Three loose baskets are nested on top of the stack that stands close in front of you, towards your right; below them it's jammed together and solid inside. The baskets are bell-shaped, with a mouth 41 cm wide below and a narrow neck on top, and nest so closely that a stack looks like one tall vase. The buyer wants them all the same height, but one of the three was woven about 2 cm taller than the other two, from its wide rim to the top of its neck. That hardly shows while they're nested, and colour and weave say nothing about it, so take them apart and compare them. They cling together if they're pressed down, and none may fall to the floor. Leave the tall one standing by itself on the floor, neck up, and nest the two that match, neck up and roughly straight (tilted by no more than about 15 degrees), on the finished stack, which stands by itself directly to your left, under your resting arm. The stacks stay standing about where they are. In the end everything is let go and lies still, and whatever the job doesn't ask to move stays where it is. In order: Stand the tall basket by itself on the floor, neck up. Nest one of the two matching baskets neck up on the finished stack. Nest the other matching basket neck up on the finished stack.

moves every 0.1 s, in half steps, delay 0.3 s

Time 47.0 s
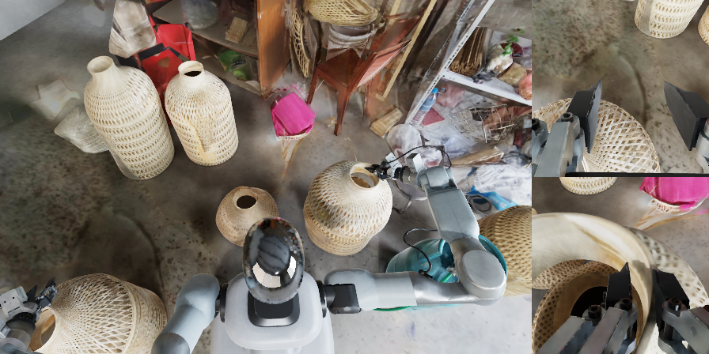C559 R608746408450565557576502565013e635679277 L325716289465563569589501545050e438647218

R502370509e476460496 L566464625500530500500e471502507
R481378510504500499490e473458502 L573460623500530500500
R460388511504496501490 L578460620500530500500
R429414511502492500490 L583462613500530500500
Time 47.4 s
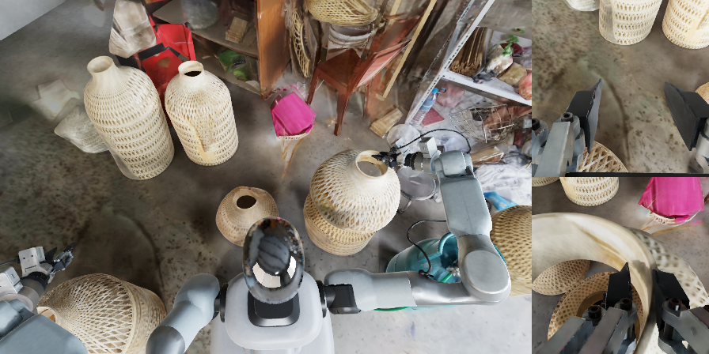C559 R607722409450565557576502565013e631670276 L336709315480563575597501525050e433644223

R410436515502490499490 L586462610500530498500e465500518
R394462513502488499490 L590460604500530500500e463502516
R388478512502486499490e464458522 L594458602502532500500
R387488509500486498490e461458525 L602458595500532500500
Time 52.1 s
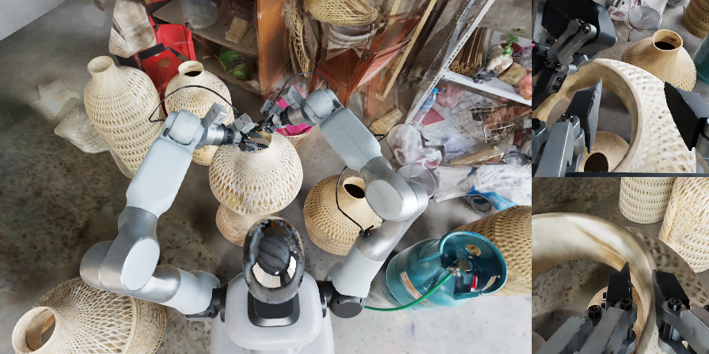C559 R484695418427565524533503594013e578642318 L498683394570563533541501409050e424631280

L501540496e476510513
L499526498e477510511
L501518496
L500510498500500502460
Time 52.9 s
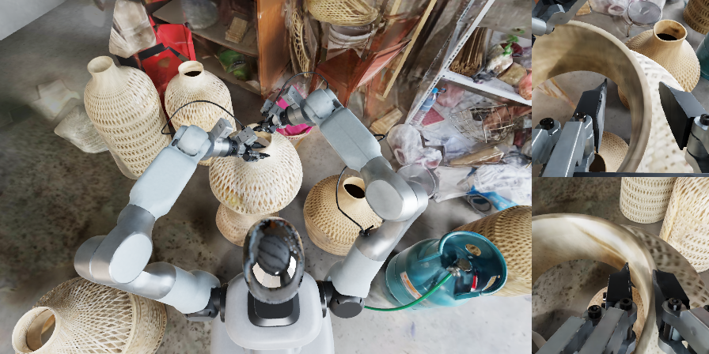C559 R484695418427565523533503594013e578642318 L500696394571563532541500409032e419633284

R501500504 L504504493498502500488
L504504493498502500488
L504504493
L504504493
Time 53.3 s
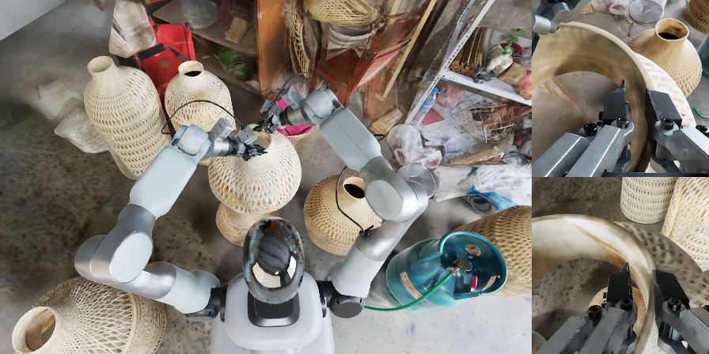C559 R484695418427565523533503594013e578642318 L500696394570563532542501409012e419634284

L504504493
L504504493
L504504493
L504504493
L504504493
L504504493
R501502502500500500538 L504504493
R501502502500500500538 L504504493
R501502502500500500532 L501504494
R499504498498500500514
R499504498 L499496504
R500504498 L499496504
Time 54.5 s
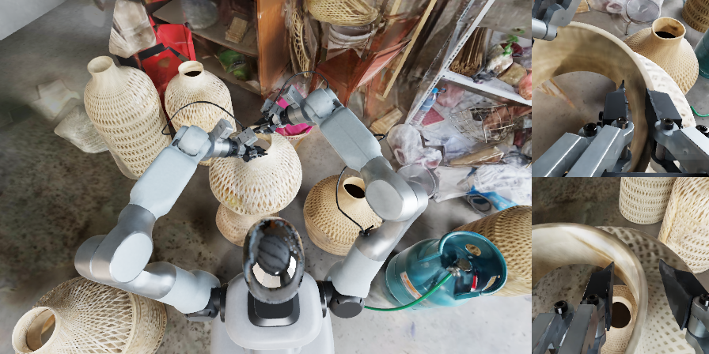C559 R484694418427564524533502594041e578642318 L500697393571564531541499409012e419634284

R500504498 L499496504
L500496502
R503492497
R505482497
R513452499504500501500
R517432496
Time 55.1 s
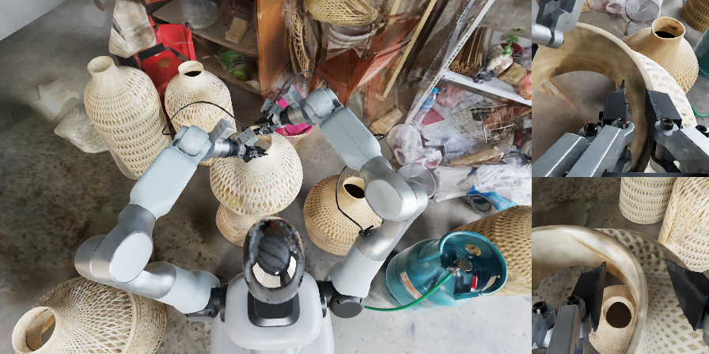C559 R484694418427565524533503594049e578642318 L500697393571564531541499409012e419634284

R548418491506504501500
R573418487508506502500
R603452484506512501500 L489498501500496500490
R617492477502516500500 L480496505500494500490
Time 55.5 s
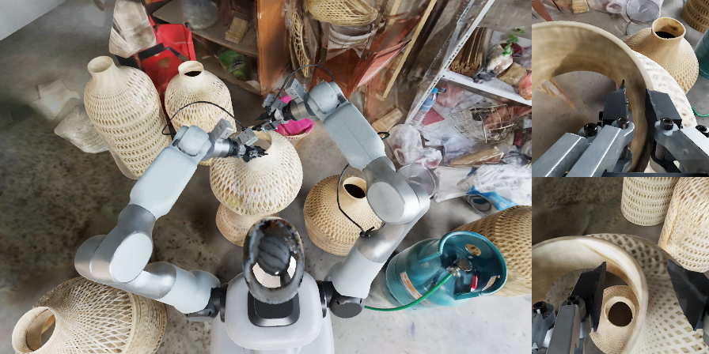C559 R487686416427564524533503594049e580640315 L500697393571564531541499409012e419634284

R624518473500518502500 L455492507498488500490
R623520470500518502500 L436490509498482501490
R621518470500518500500 L410480513500474500490
R616516471500516500500e547510425 L396478513500470500490e468512447
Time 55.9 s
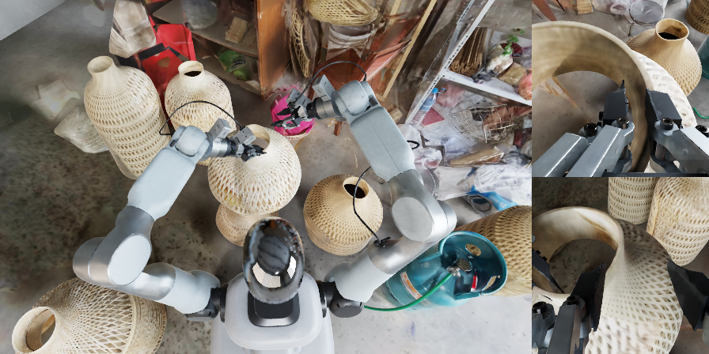C559 R508678413429563532541500591049e590639303 L497696394570563534543500410012e418634282

R603514474501514502500e535508434 L383476515498466500490e472512446
R594514478502514500500 L382476512498466500490
R572510483500510500500 L380472510500466500490
R557506487500508500500 L378470509500464500490
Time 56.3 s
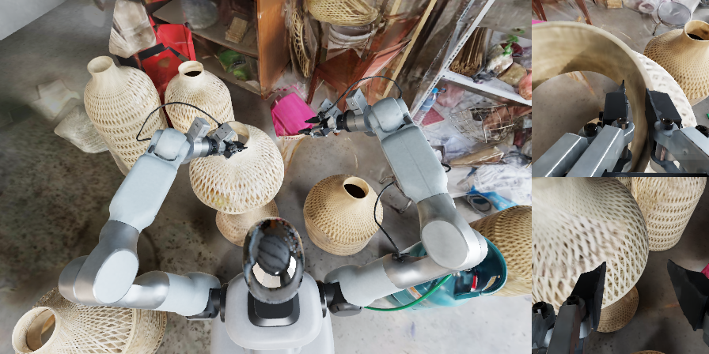C559 R532681408433562541552500586049e602642290 L478691397562564546560500420012e414635273

R537506491e496494476 L381470506500466500490e527492455
R524504494e484488482 L384472504500468500490e540488464
R511502497 L394476503500470500490
R504500499 L407478502498472500490
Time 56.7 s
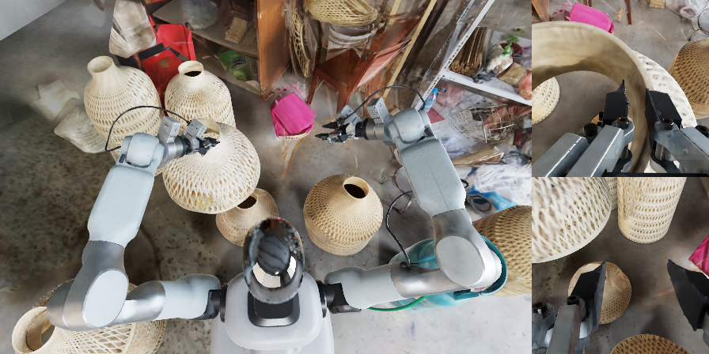C559 R545683405436562545557500582049e607644282 L453686399549564560578499437012e412636263

L428482499498478500490e540486489
Re477484492 L442484500500484500490e548482495
Re471482493 L461492499500490502490
L471496499500492500490
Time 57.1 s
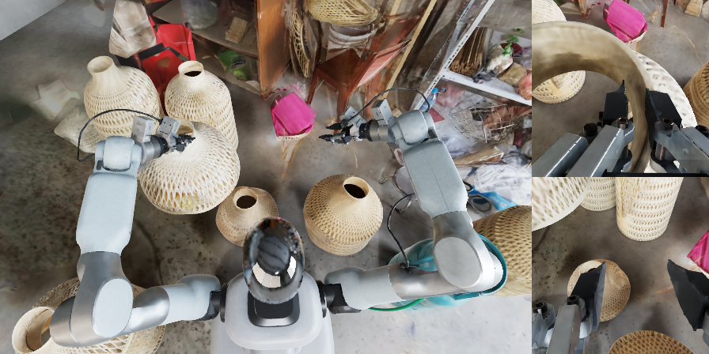C559 R548684404436562545558500582049e605642280 L433681399536564568589499454012e418635258

L488500499
L494502499e518494502
Le517494504
L499506498
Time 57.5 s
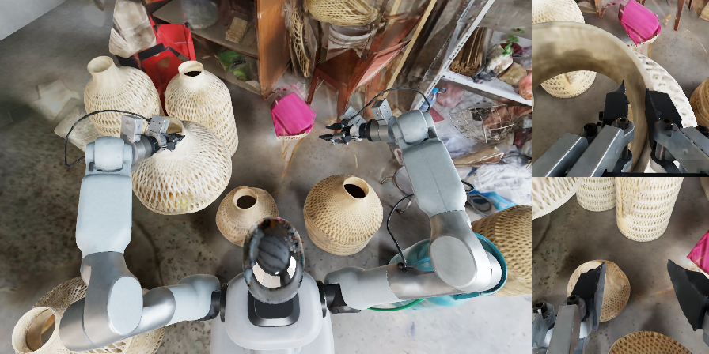C559 R548683404436562546558500582049e602641280 L426679399531564570592499460012e423633257

L500506498
L500506498
L500504500
hold
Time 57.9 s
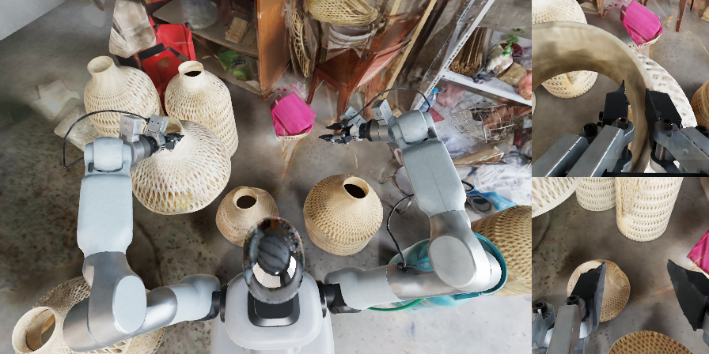C559 R548684404436562546558500582049e602640279 L426678399531563571592499461012e425632257

hold
hold
hold
L489498495
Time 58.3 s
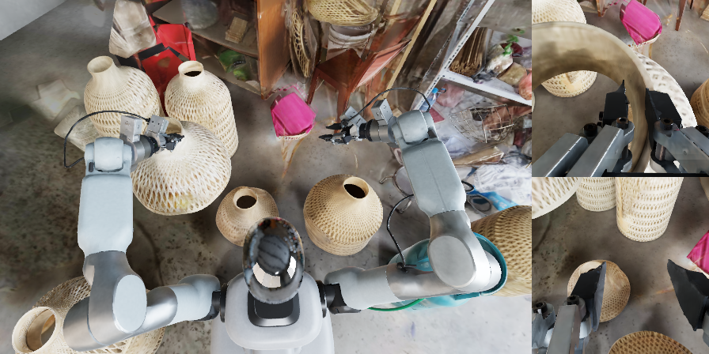C559 R548683404436562546558500582049e602640279 L426679399531564571592499461012e425632257

L478496488500496500490
L448490477500490500490e513500481
L428486468501486502490e514500475
L396484456501482502490
L379480446502478500490
L368478441502476500490
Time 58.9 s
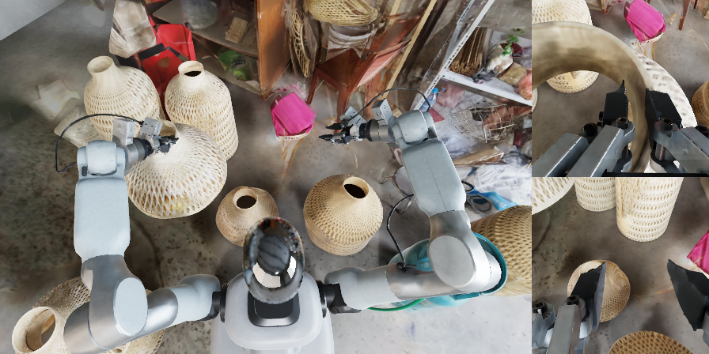C559 R548683404436562546558500582049e602640279 L419679396528564571593498465012e426632255

L369476437502476500490e512504476
L371476431502476499490e519500480
L370478425501474502490
L376478416501474502490
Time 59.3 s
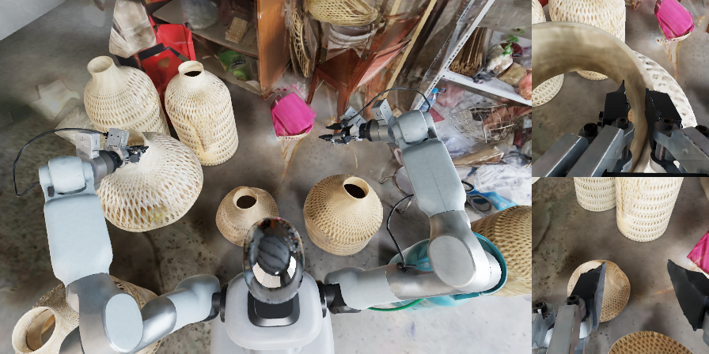C559 R548683404436562546558500582049e602640279 L395676384517564575598499479012e425634247

L384480410502476500490
L390480403502476500490e519502480
L395484398502476500490e526498488
L399484391500474502490
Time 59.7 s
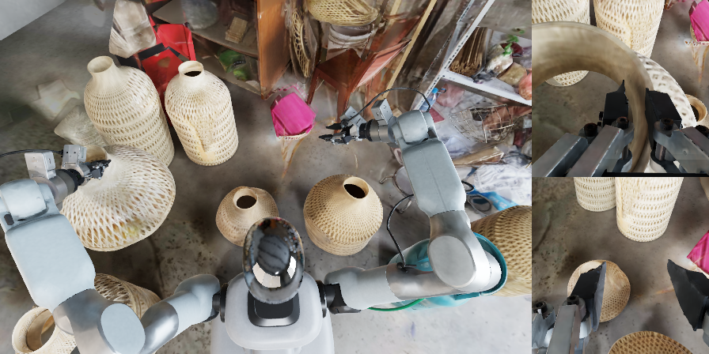C559 R548683404436562546558500582049e602640279 L370672368503564576600500496012e428635242

L403488385500474500490
L410486381502474500490
L417486377501476502490e520502484
L427488371501476502490e528500488
